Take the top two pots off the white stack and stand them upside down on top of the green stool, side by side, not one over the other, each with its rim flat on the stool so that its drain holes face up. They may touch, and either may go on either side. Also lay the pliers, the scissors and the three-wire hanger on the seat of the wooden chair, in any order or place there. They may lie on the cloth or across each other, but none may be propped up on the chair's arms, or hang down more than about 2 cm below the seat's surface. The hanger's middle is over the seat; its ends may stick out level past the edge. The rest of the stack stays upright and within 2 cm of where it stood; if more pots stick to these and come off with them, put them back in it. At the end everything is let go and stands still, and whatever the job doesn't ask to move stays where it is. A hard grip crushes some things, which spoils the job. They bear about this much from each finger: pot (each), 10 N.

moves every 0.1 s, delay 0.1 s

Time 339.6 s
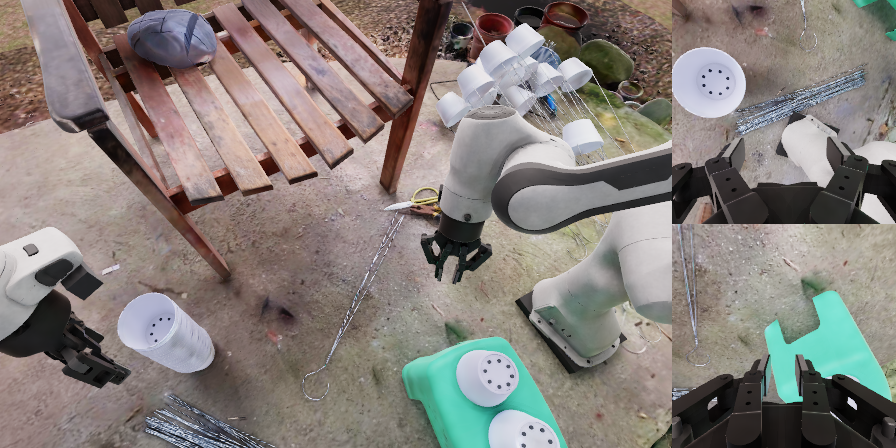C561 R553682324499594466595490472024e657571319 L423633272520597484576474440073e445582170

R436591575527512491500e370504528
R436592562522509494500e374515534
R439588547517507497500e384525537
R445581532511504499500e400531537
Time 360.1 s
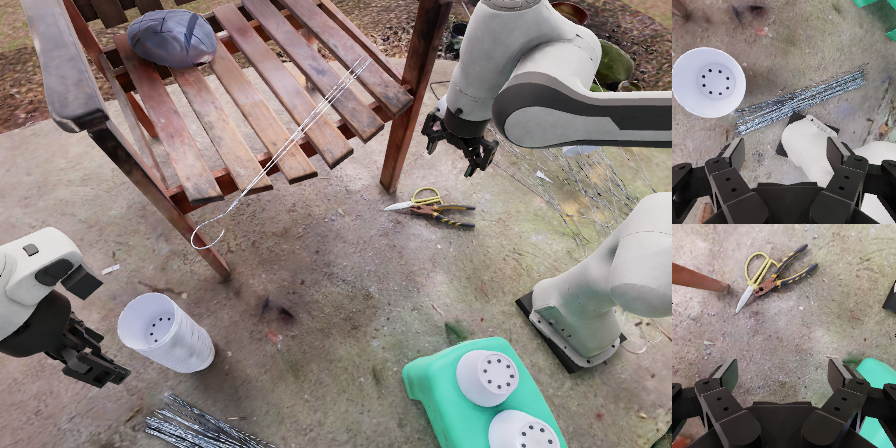C561 R559654371503600499570498428080e658572309 L423633272520597484576474440073e445582170

R524537508501530503500
R523536507501530503500
R523536507502530503500
R523535506502530502500
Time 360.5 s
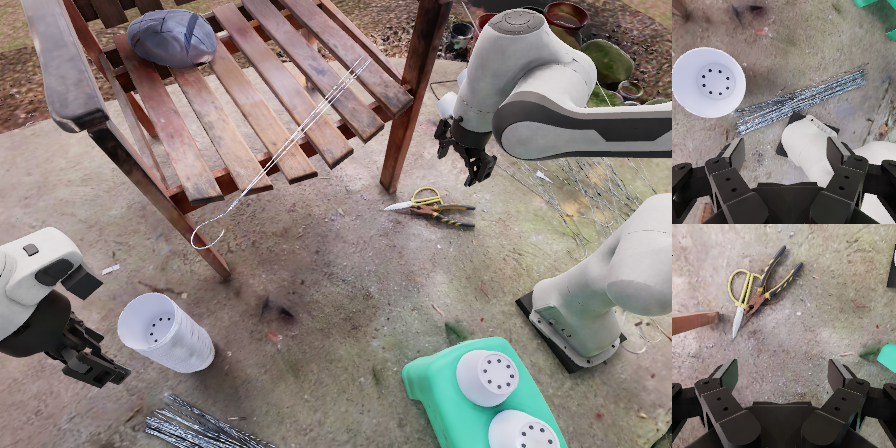C561 R565665374502600498546498411080e659572307 L423633272520597484576474440073e445582170

R523535506502529502500
R523535505502529502500
R522535506502529502500
R522537506502529502500
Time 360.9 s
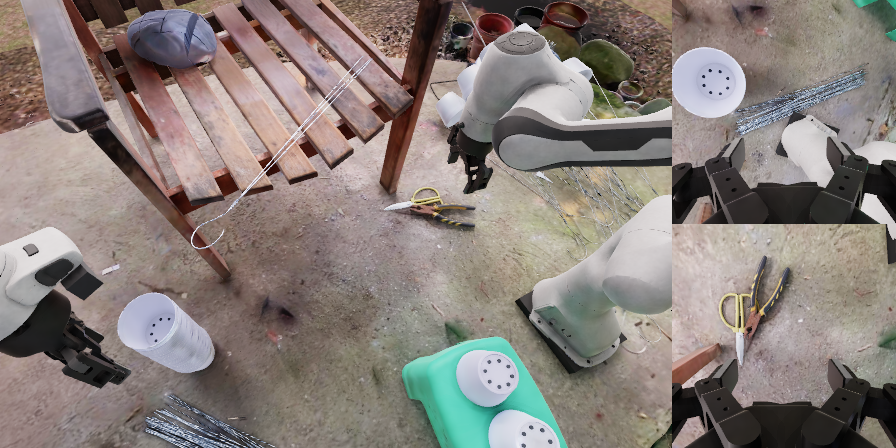C561 R571675377501600498519498402080e658572306 L423633272520597484576474440073e445582170

R521538507502528502500
R520542508502524501500
R518545510502521501500
R513539508501515501500
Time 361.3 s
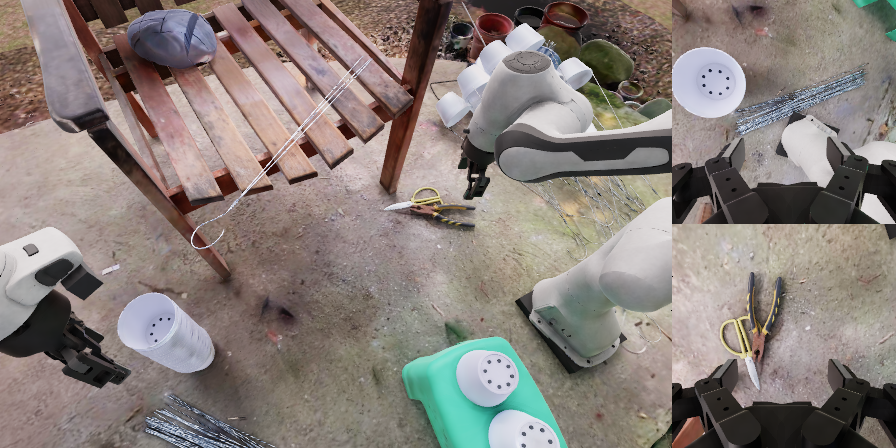C561 R578685380500600500494500400080e655572306 L423633272520597484576474440073e445582170

R510542509500511500500
R508544510500508500500
R508547511500507500500
R509550512500505500500
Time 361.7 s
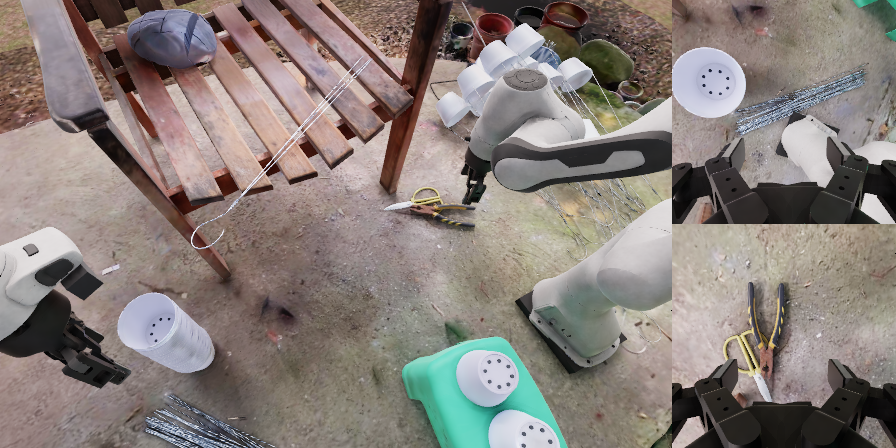C561 R581696383500600500486500401080e650570311 L423633272520597484576474440073e445582170

R509551513500504500500
R509549513
R508539511
R508534510
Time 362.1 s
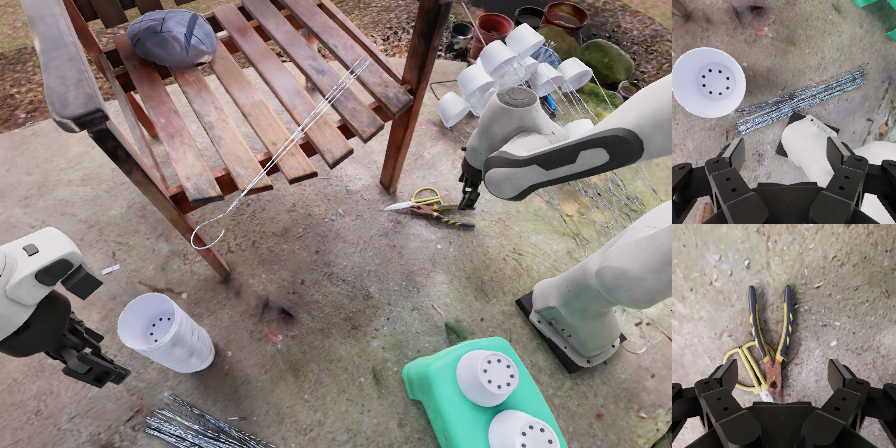C561 R583709387499600500481499402080e642570320 L423633272520597484576474440073e445582170

R507528509
R506524509
R506521508
R506518508
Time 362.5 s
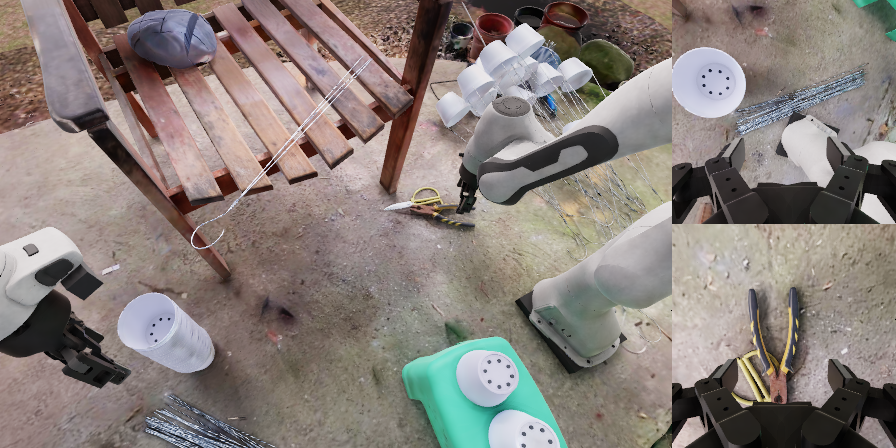C561 R584716388499600499480499402080e637570327 L423633272520597484576474440073e445582170

R505515507501497499500
R505513507501497499500
R504513507502497499500
R504513508502498499500
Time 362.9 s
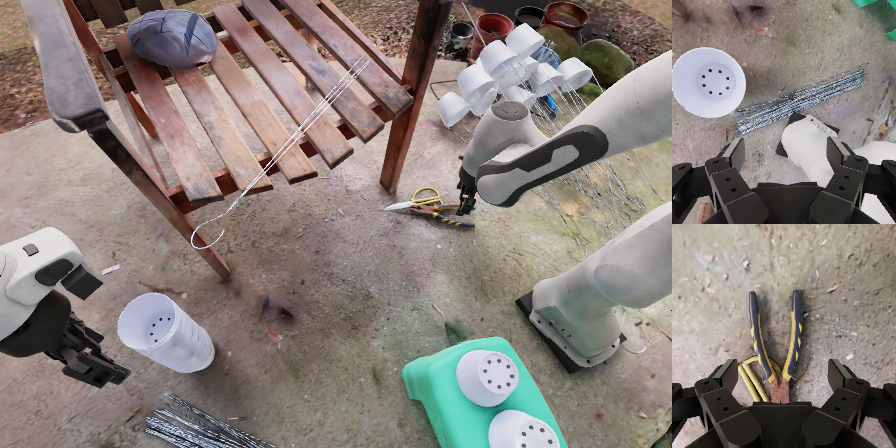C561 R585719389499600499480498402080e635571330 L423633272520597484576474440073e445582170

R504513508
R504511507
R503509507
R502506506
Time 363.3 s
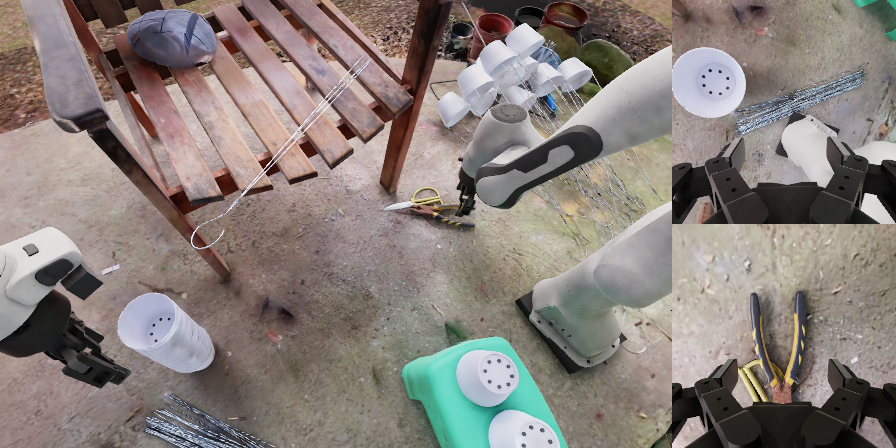C561 R586721389499600499480499402080e634571332 L423633272520597484576474440073e445582170

R501505506501497499500
R501504506502497499500
R501504506501497499500
R501505505
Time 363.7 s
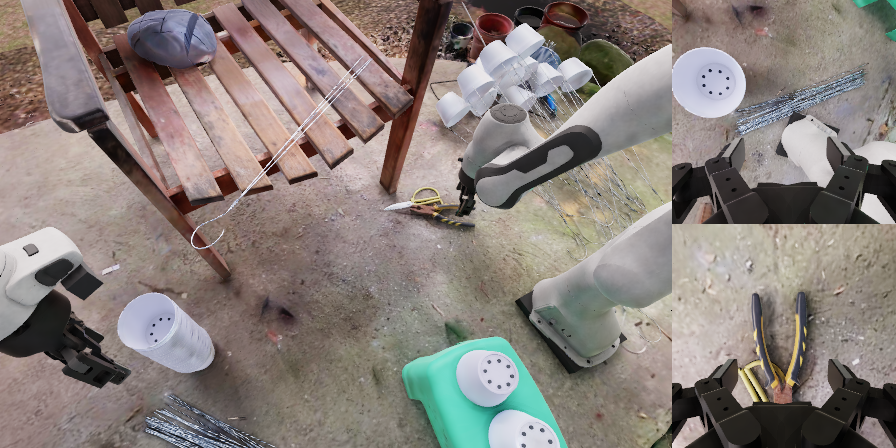C561 R586721390500600500482499402080e633571333 L423633272520597484576474440073e445582170

R500504503
R500503502
hold
hold
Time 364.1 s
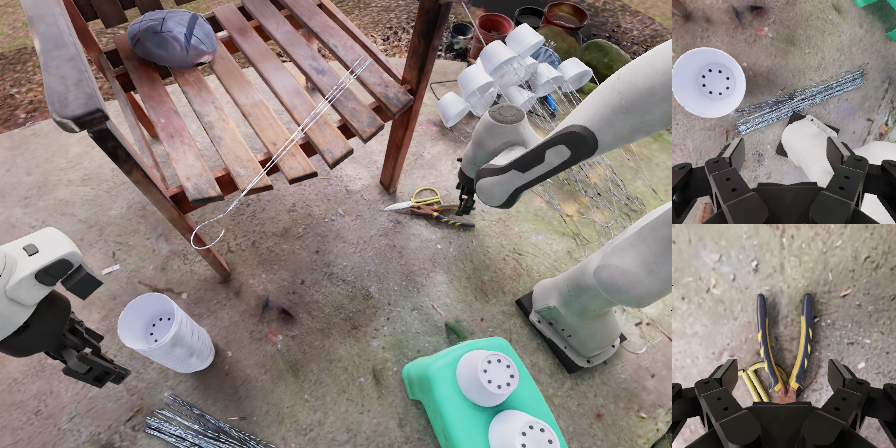C561 R586722391500600499483500402080e632572335 L423633272520597484576474440073e445582170

R499498499
R499498499
R500498499
R500498499
R500498499
R500498499
R500498498
R500498498
R500498499
R500498498
R500498498
R500498498
R500498499
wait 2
R501500498
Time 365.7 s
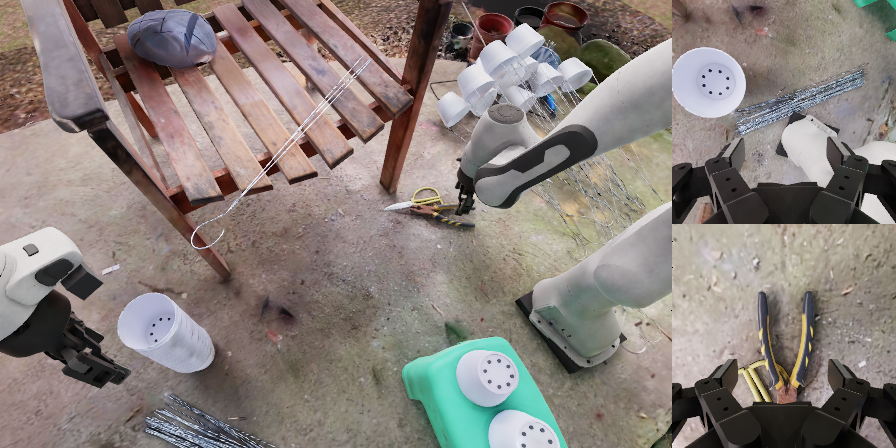C561 R586722391500600500483500401080e632572335 L423633272520597484576474440073e444582170

R502500498
R502501498
R502501498
R501500498
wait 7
R499506500
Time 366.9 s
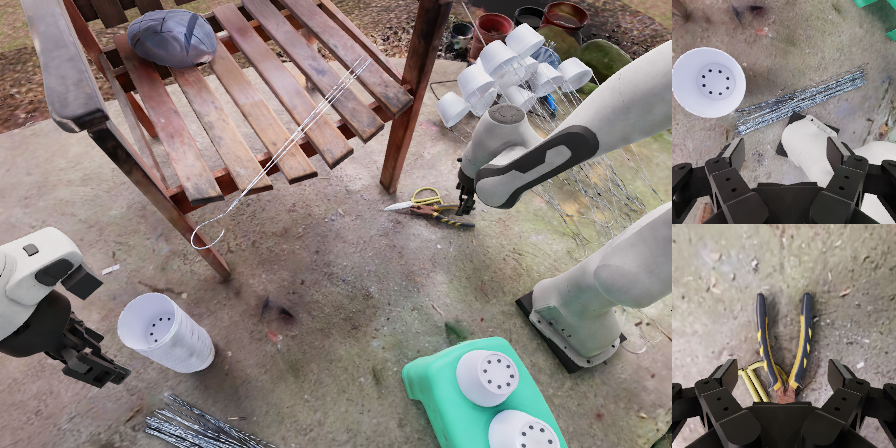C561 R586722391500600500483500401080e633571334 L423633272520597484576474440073e444582170

R499511500
R498522499
R496530500501499500500
R495534500
R495535501
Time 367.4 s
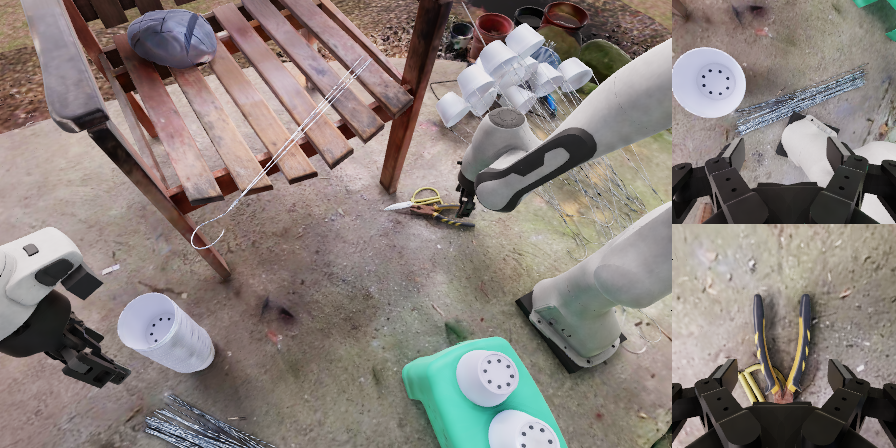C561 R586725390500600500484500401080e631572337 L423633272520597484576474440073e444582170

R495533502
R495529504
R494525505
R493521507
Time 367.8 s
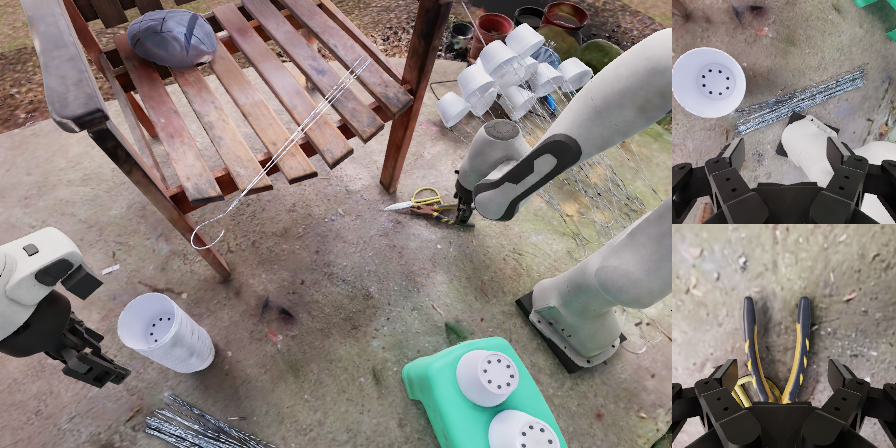C561 R587732388500600500484500401080e626574342 L423633272520597484576474440073e444582170

R493519507
R492519508
R492519508
R492518508
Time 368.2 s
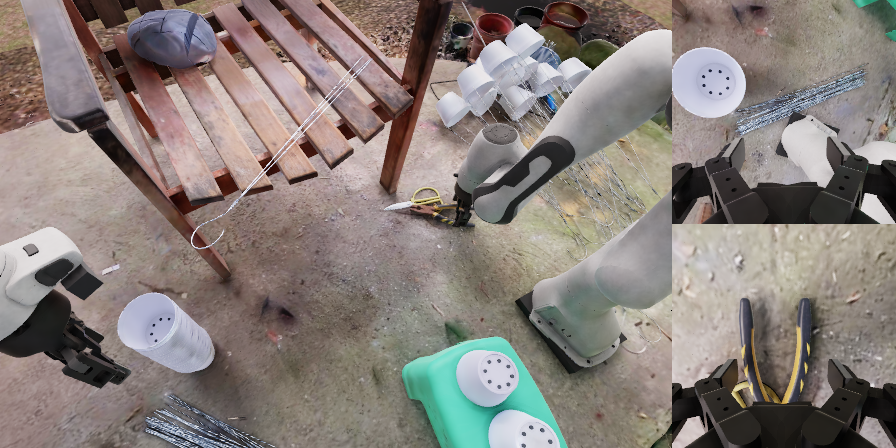C561 R587734388500600500484500401080e625576345 L423633272520597484576474440073e444582170

R492517507
R493515507
R493513507
R493511507
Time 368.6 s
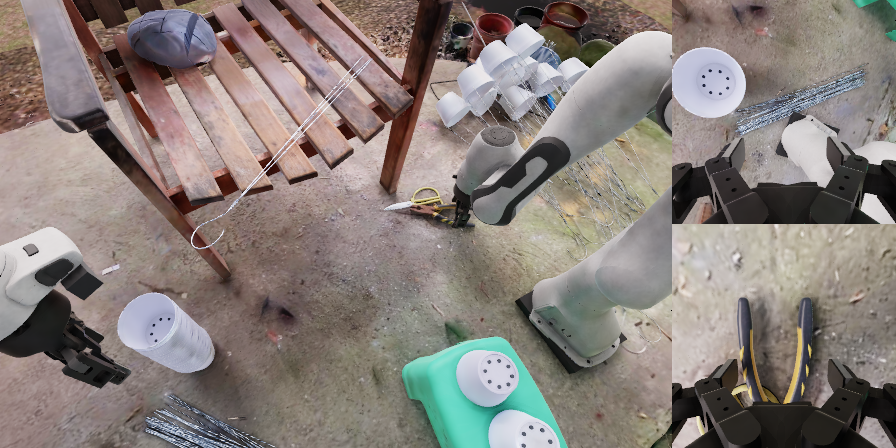C561 R587735388500600500484500401080e623577346 L423633272520597484576474440073e444582170

R493511507
R493511507
R494511506
R496510504
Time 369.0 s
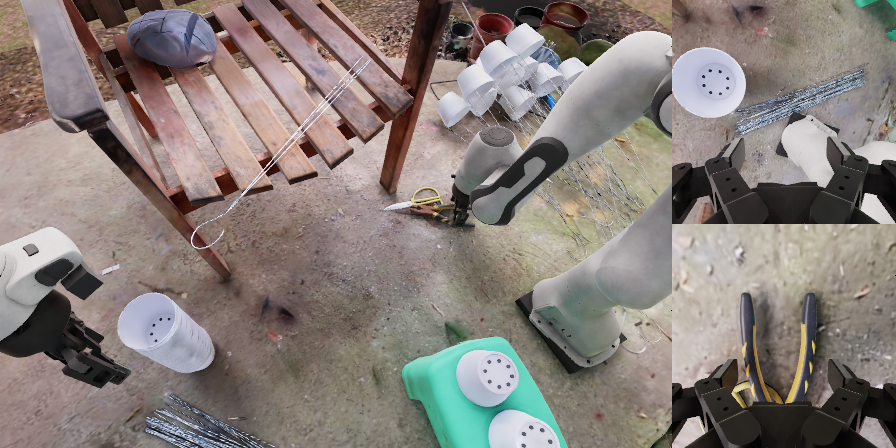C561 R586736389500600501484501401080e622577348 L423633272520597484576474440073e444582170

R498507502
R500503500
hold
R501496499
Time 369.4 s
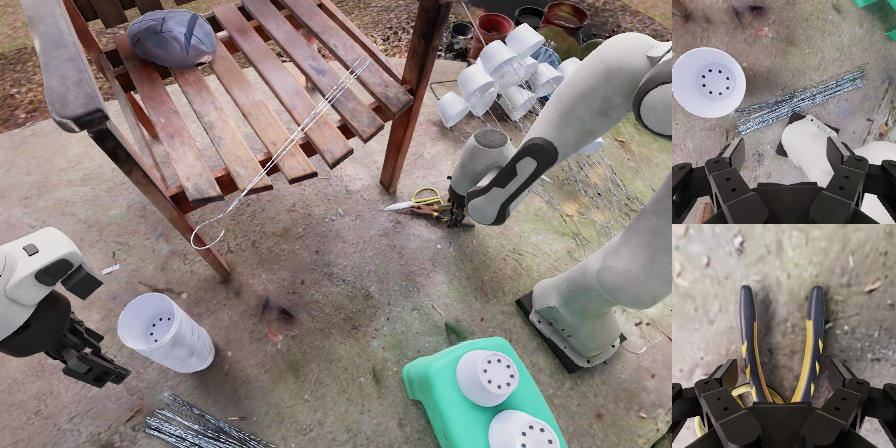C561 R585739390501600500484500401080e620579351 L423633272520597484576474440073e444582170

R501495499
R501495499
R501495499
R501496499
R501496499
R501496499
R502497498
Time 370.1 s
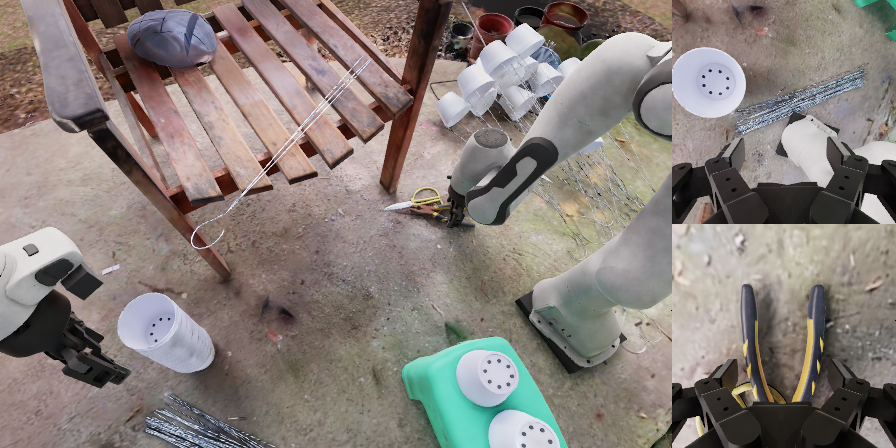C561 R584739391500600501484501401080e620579350 L423633272520597484576474440073e444582170

R503498497
R503499497
R503500497
R502500498
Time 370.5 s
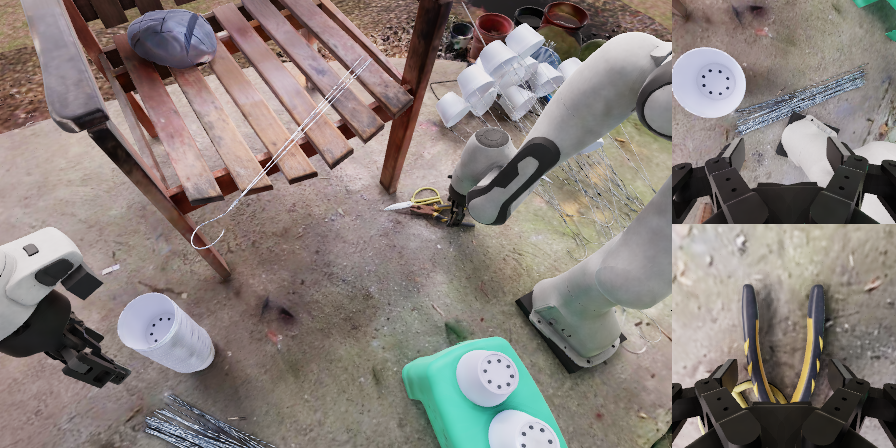C561 R585738390500600501484501401080e620579350 L423633272520597484576474440073e444582170

hold
hold
hold
hold
R500500501499500500460
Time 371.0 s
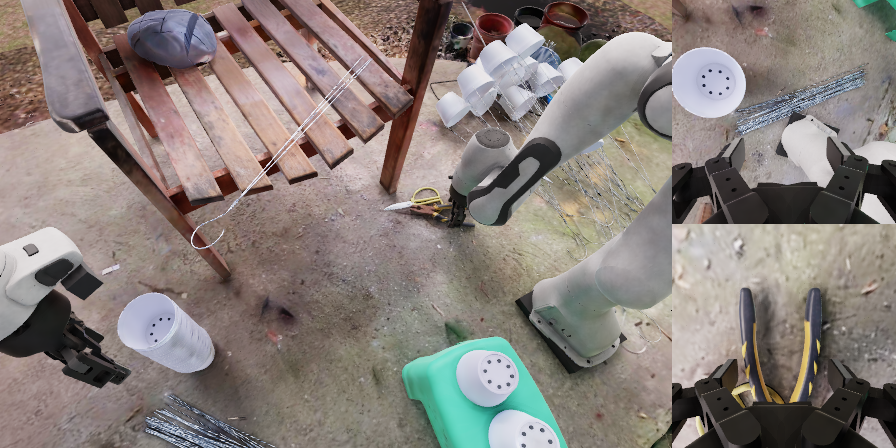C561 R585738390500600500484500401080e621579350 L423633272520597484576474440073e444582170

R500500501500500500460
R499500501500500501460
R499500501500500501471
R499501501500500501483
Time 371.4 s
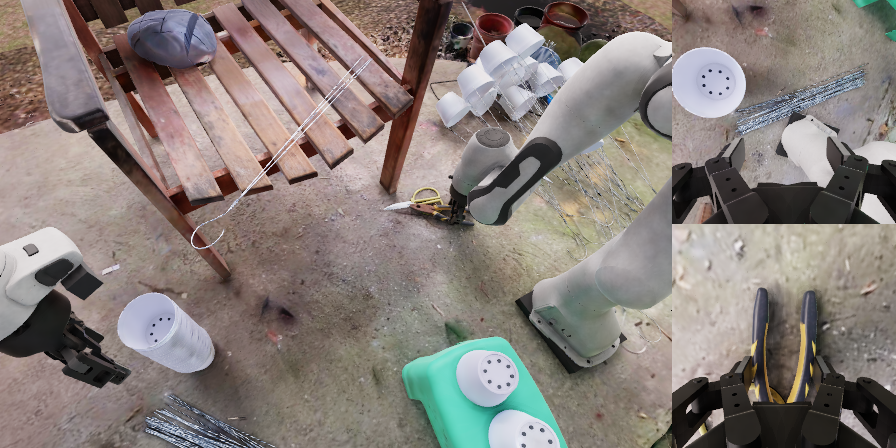C561 R585738390500600500484500401053e621578349 L423633272520597484576474440073e444582170

R499501500500500501482
R499501501500499500482
hold
hold
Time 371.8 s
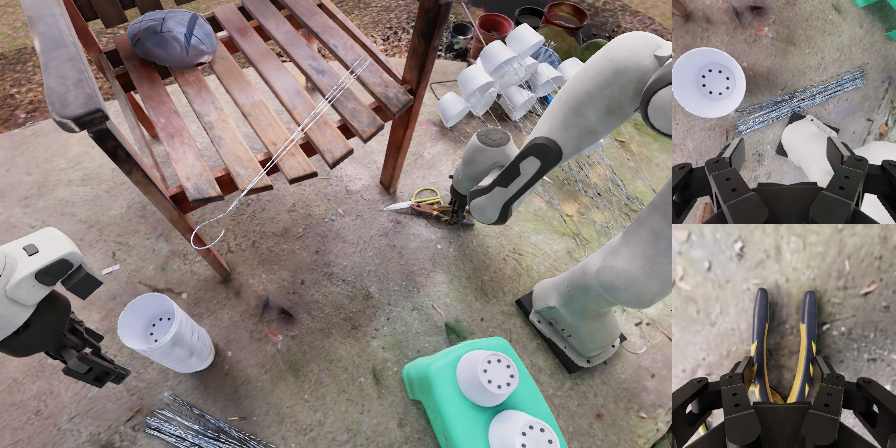C561 R585738390500600500484500401053e621578350 L423633272520597484576474440073e444582170

hold
hold
hold
hold
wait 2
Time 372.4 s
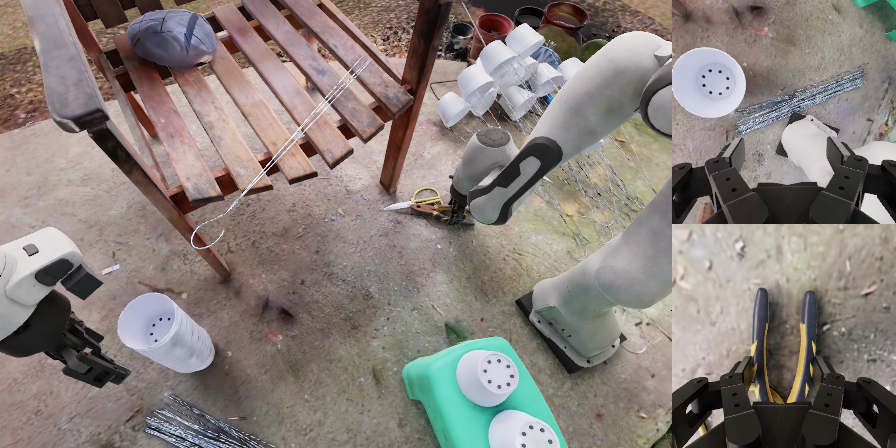C561 R585738390500600500485500401053e622578348 L423633272520597484576474440073e444582170

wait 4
R499498501
R499494501
R498484500
R498473499
R496456496500498500490
R494441493500496501490
R491426487500494501490
R490417482501492502490
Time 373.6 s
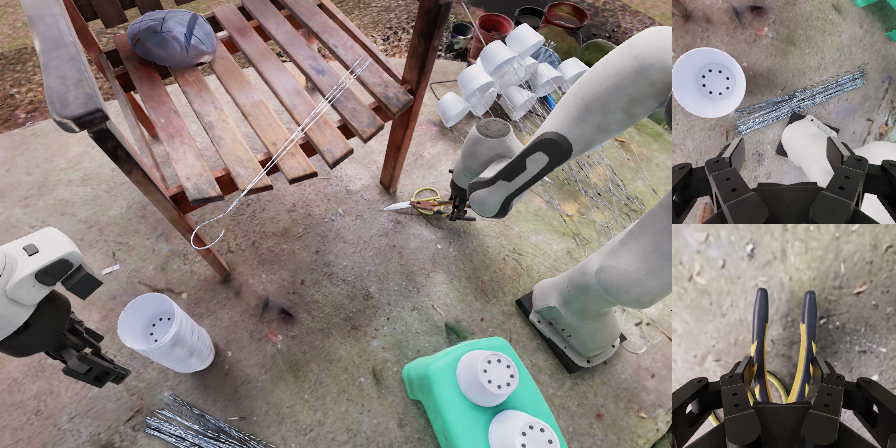C561 R583728390502600499489499401053e628574340 L423633272520597484576474440073e444582170

R490413477501490502490
R489412473501489502490
R490414470501488502490
R489415470500488502490
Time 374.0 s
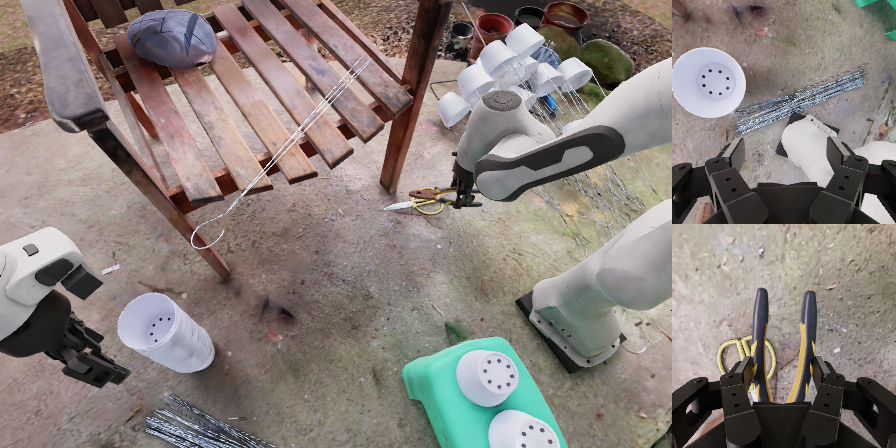C561 R580707387502600500500500400053e641570322 L423633272520597484576474440073e444582170

R488417471500488503490
R486418473499488503490
R481420474499489503490
R477422475499489502490
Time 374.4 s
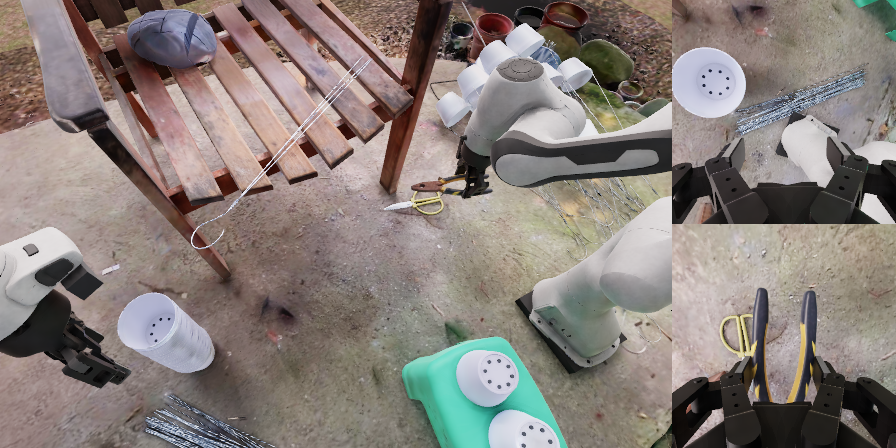C561 R576683380502600501513500401053e656571307 L423633272520597484576474440073e444582170

R470426476499490502490
R465428477499490501490
R459431478498491501490
R455433480498491501490
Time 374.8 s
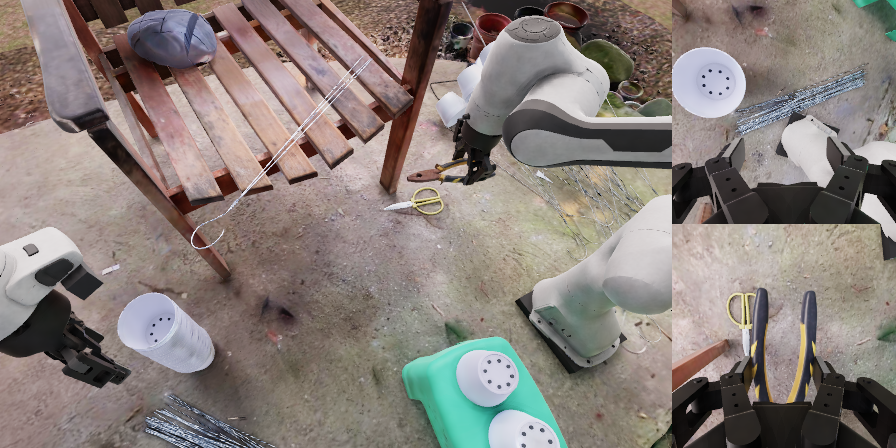C561 R566659374501600502525502403053e661573303 L423633272520597484576474440073e444582170

R451436483497492501490
R447440487497493500490
R441446493496494499490
R437451498496495499490
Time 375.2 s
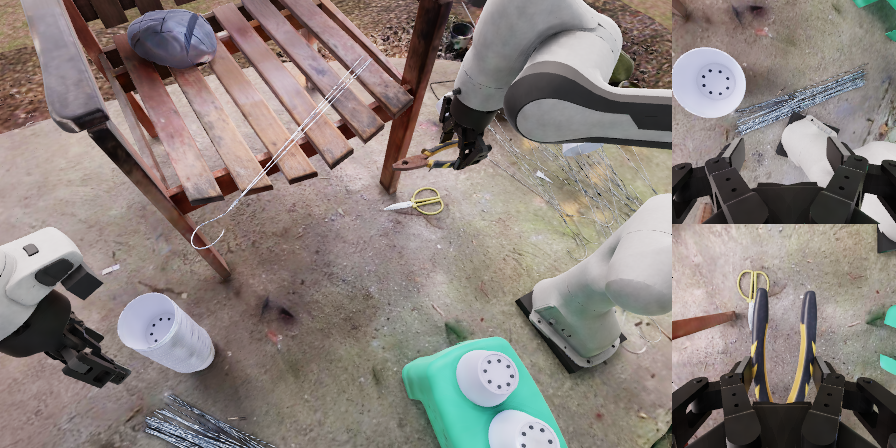C561 R555642370499600504533504406053e658572306 L423633272520597484576474440073e444582170

R439462506496497499490
R443471511496499498490
R449477514496501498490
R454482520497502498490
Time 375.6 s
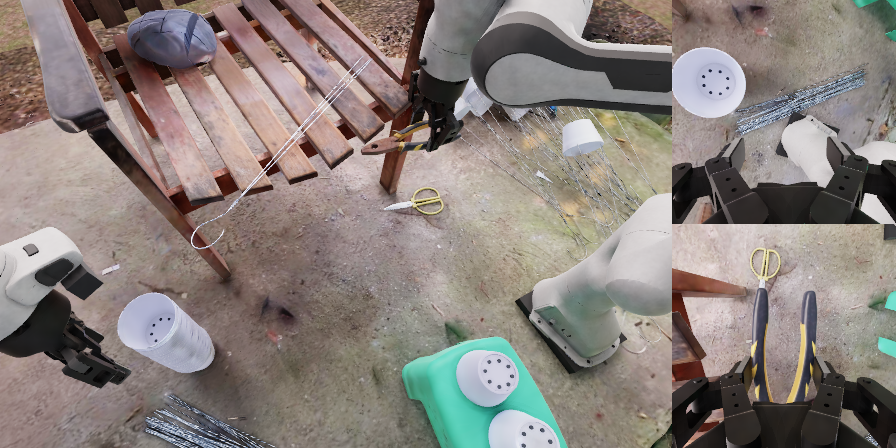C561 R537631373498600501538502408053e645570316 L423633272520597484576474440073e444582170

R457484525498502498490
R460485528499502498490
R463487534500503498490
R466489538501503498490
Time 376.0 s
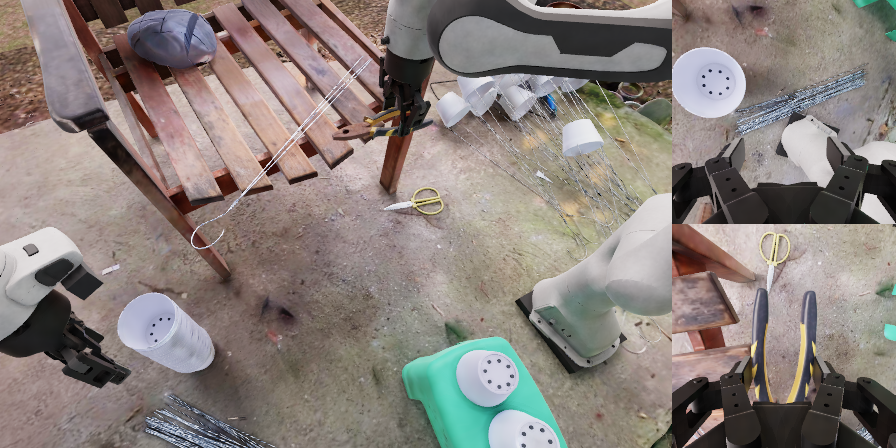C561 R524629380498600499539500408053e632571325 L423633272520597484576474440073e444582170

R469491542501503498490
R478492533501503498490
R479493534501502498490
R479493536
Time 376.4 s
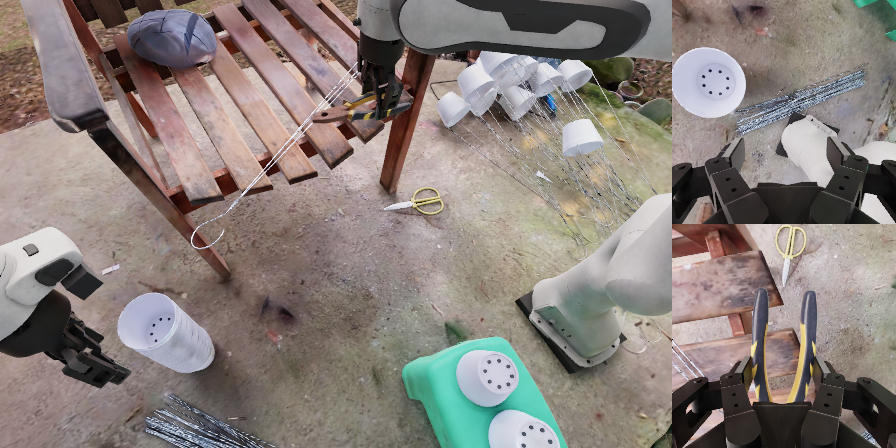C561 R516629390498600499537500407053e622574334 L423633272520597484576474440073e444582170

R477493540
R482492533
R481496535
R482497534
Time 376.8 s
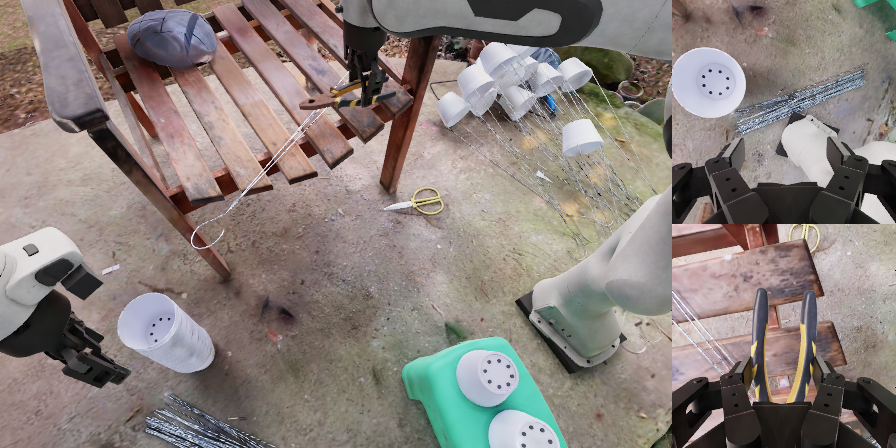C561 R510630399499600499536500407053e614578340 L423633272520597484576474440073e444582170

R483498533
R487496526
R489497522
R492497519
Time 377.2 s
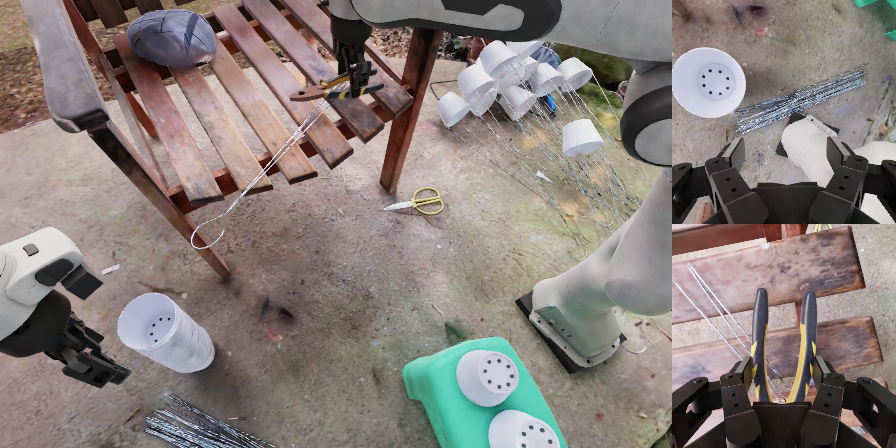C561 R505632406499600499536500407053e608582345 L423633272520597484576474440073e444582170

R494496517
R496496516
R497494513
R499495511
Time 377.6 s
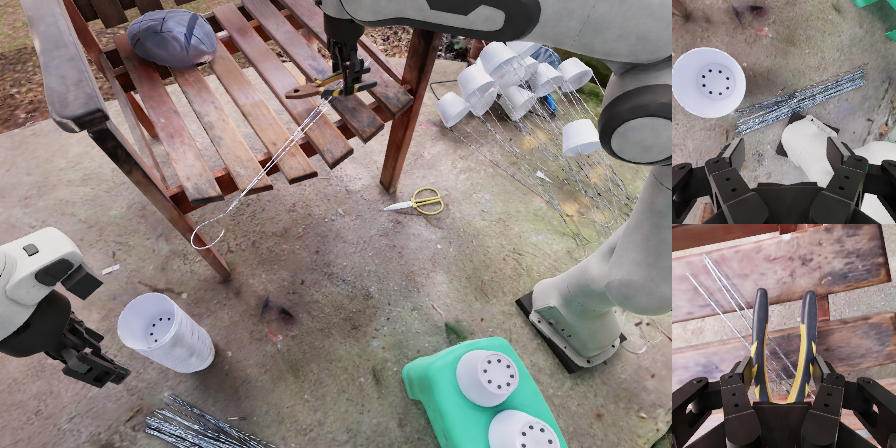C561 R502635410499600499536499407053e605585349 L423633272520597484576474440073e444582170

R500496510
R500498510
R501497509
R501498508
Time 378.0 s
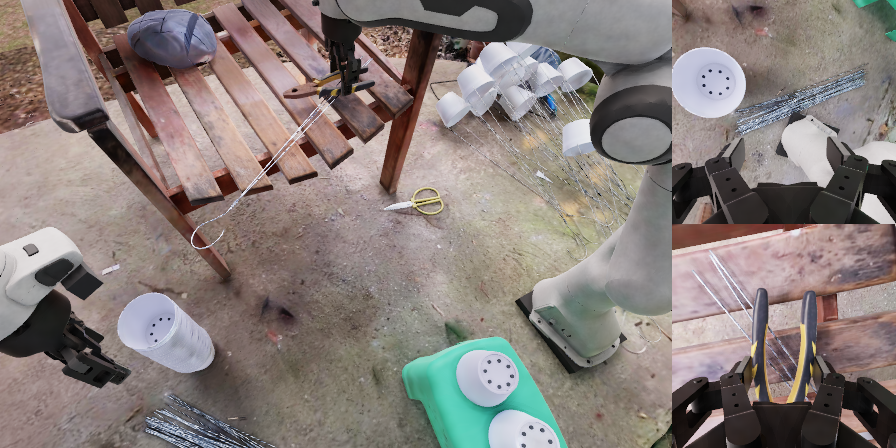C561 R502635411499600499537499407053e603587350 L423633272520597484576474440073e444582170

R502499508
R502499508
R502499508
R502499508
R502499508
R502499508
R501499507
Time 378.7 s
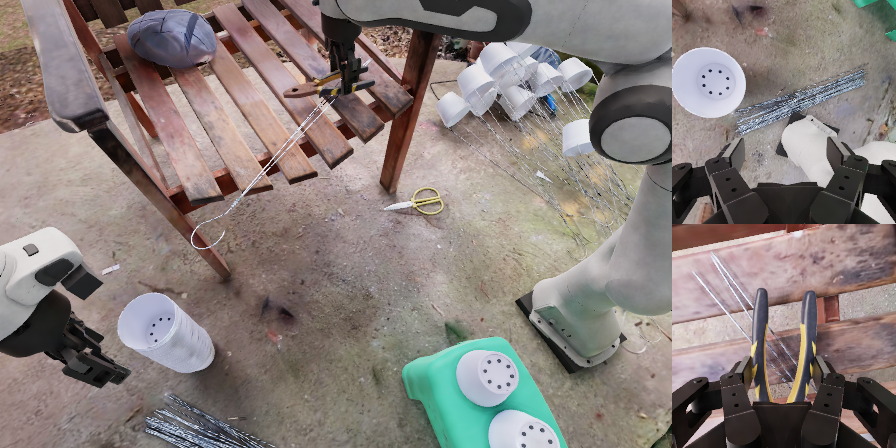C561 R502636412500600500537500407053e603587350 L423633272520597484576474440073e444582170

R500498503
R499498500
R499498498
R499498496
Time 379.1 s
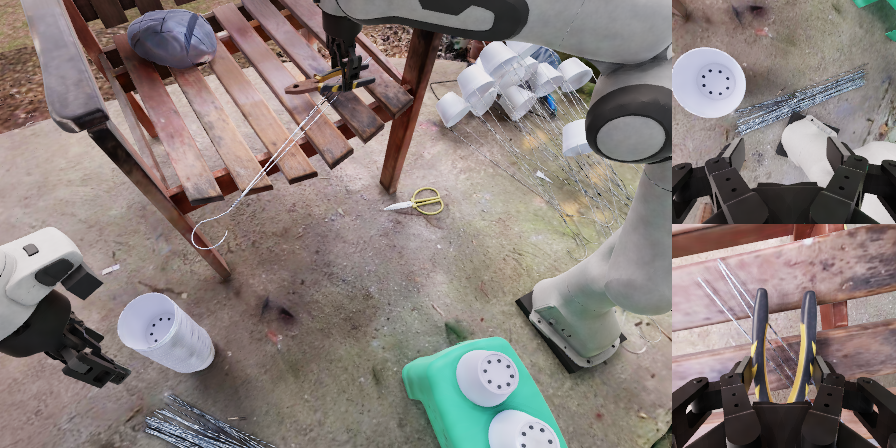C561 R502636414500600500536500407053e603587351 L423633272520597484576474440073e444582170

R499498496
R499498496
R500498497
R500498498
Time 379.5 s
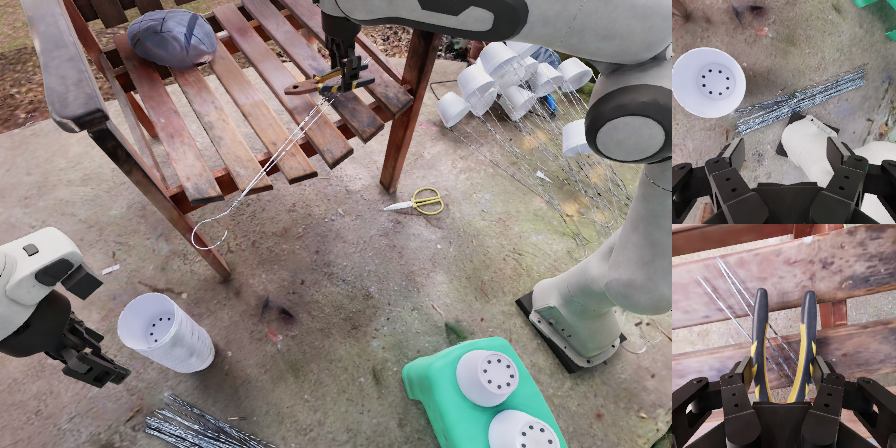C561 R502635413500600500537500407053e603587351 L423633272520597484576474440073e444582170

R501498499
hold
hold
hold
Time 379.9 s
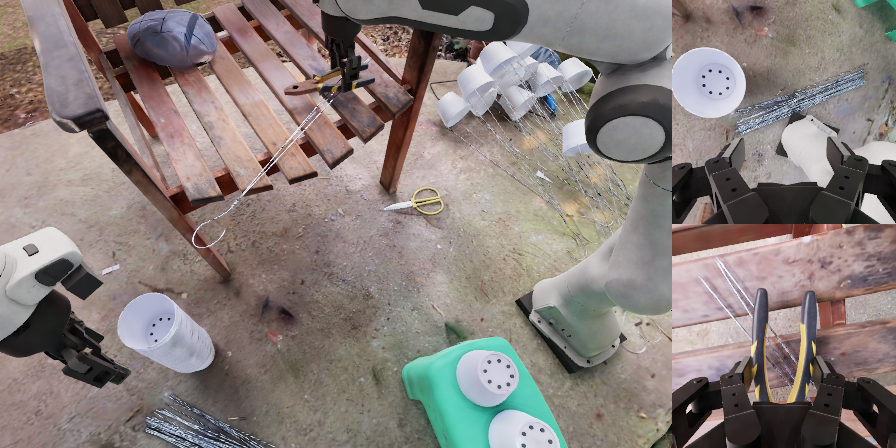C561 R502635413500600500537500407053e603587351 L423633272520597484576474440073e444582170

hold
hold
R500500499499501500515
R500500499499501500515
R500500499500501500515
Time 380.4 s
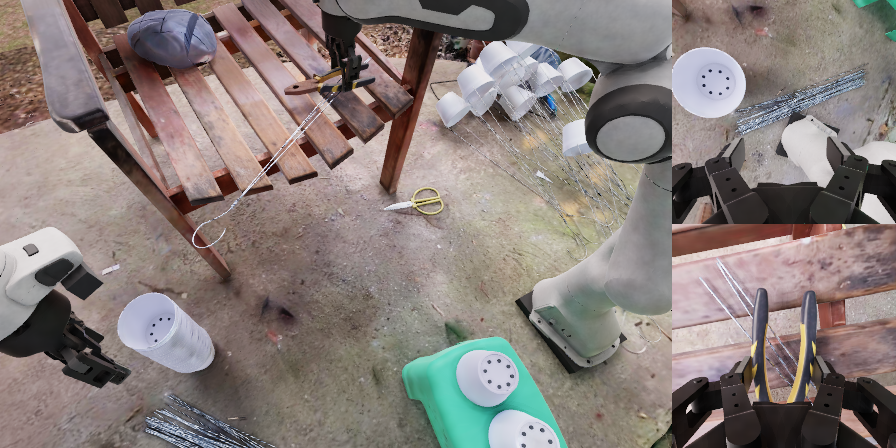C561 R502635413500600500537500407060e603587351 L423633272520597484576474440073e444582170

R499501499500501500508
R500503498
R500505498
R500505498
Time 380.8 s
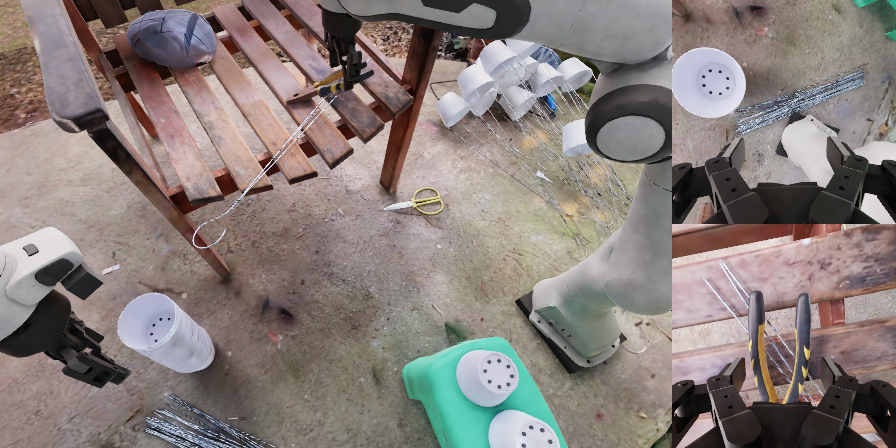C561 R502634413500600501536501407068e603588351 L423633272520597484576474440073e444582170

R500504499
R500504499
R500503499
R500502499
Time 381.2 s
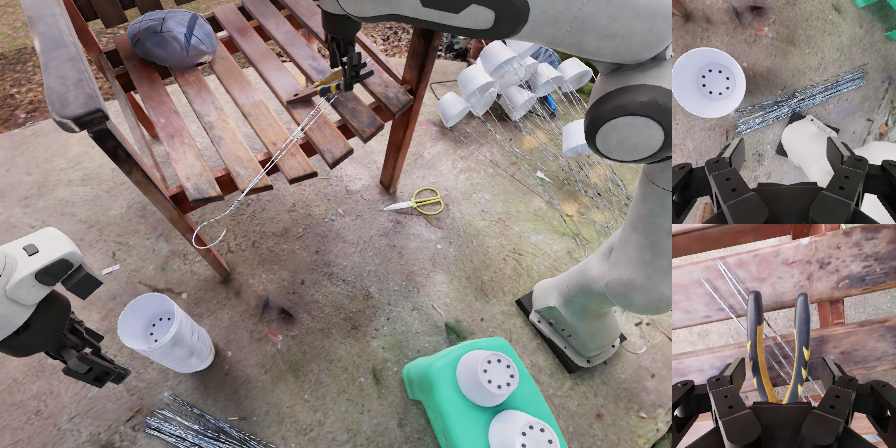C561 R502635413500600500536500407068e603588351 L423633272520597484576474440073e444582170

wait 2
R500497499
R500493498
R503487494
R506481490
R512476479
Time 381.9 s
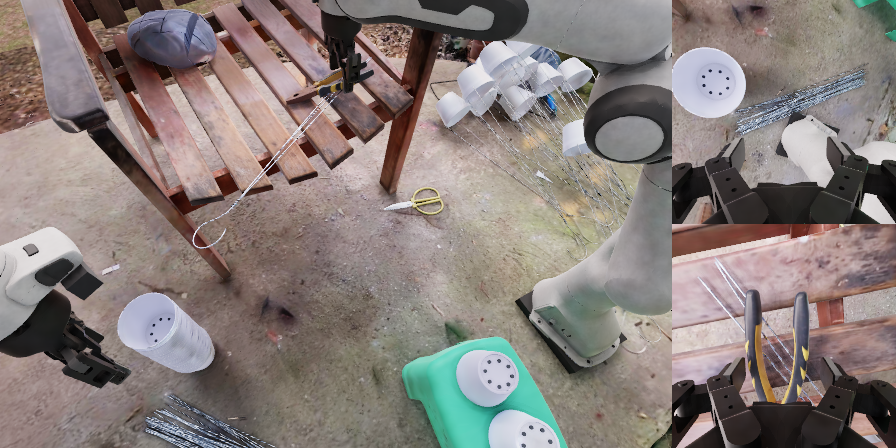C561 R502635412500600500536500407068e603587350 L423633272520597484576474440073e444582170

R518473470
R524478460
R529485454
R531491454
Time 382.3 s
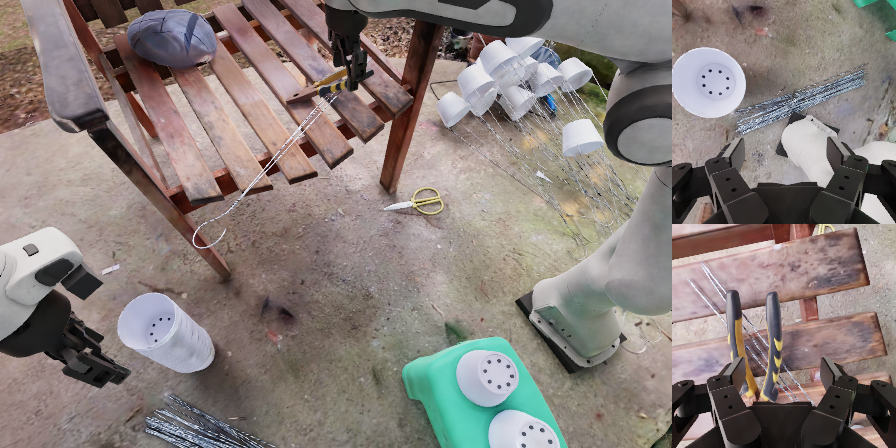C561 R506628404501600501536500407068e608582345 L423633272520597484576474440073e444582170

R532497454
R532500455
R532503454
R525503465
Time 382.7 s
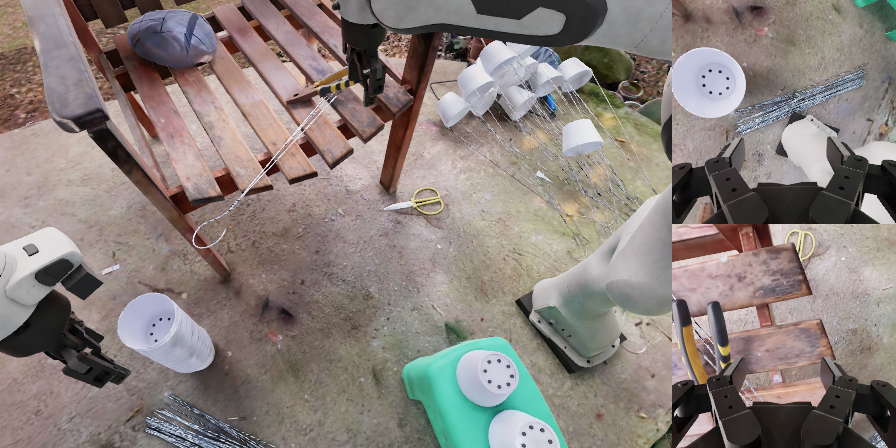C561 R513626391502600501537500407068e617576337 L423633272520597484576474440073e444582170

R527505467
R530506467499500503500
R532508466499500503500
R537511467499501503500
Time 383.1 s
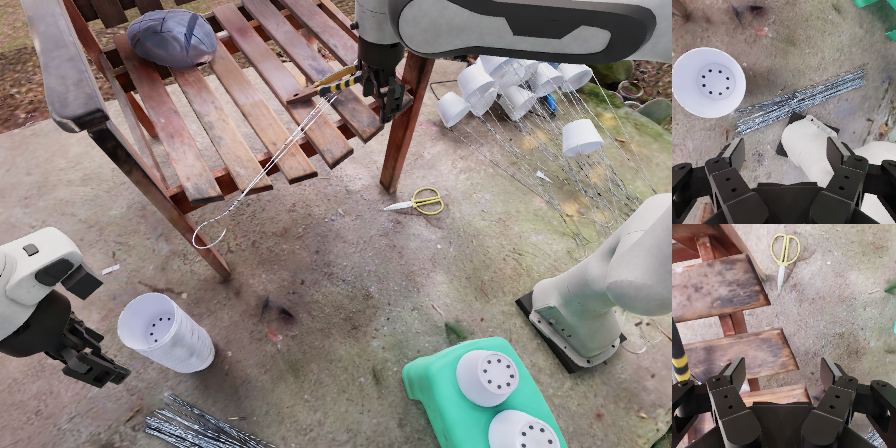C561 R519628383502600500537499407068e625572330 L423633272520597484576474440073e444582170

R541514468500501503500
R542515471500501503500
R544519476500500503467
R545521480500500503467
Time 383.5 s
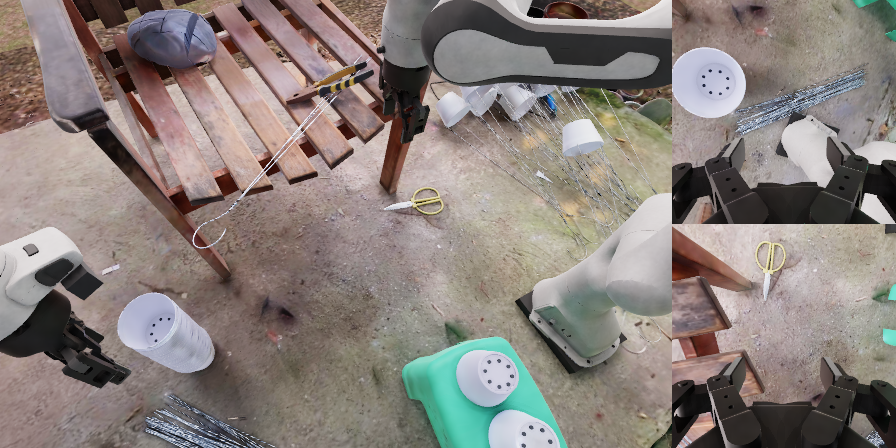C561 R531632374503600501536499407067e637570321 L423633272520597484576474440073e444582170

R546524483499500504468
R535517488499500504483
R534520492499499504500
R533523494499499504500
